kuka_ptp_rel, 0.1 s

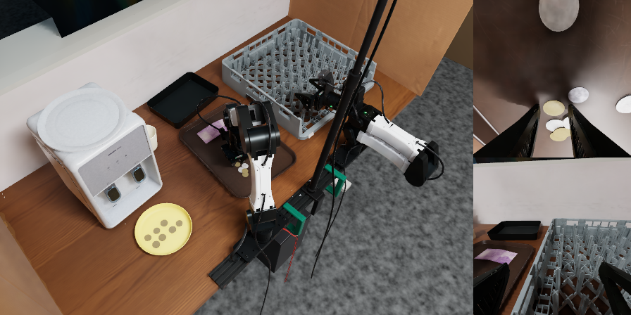R joints -1 1 1 -5 -8 1, 242 -233 188, 99 11 -8, 11 -99 -2, 93. L joints -32 107 61 -45 1 -12, 265 93 18, -1 1 -100, -33 -94 0, 30. Camera -302 672 1134, 42 -42 -80, -70 -71 1

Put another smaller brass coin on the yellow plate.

L: PTP_REL {A1 -0.02, A2 0.14, A3 0.21, A4 -0.32, A5 0.19, A6 -0.10}
L: GRIP(21.5)
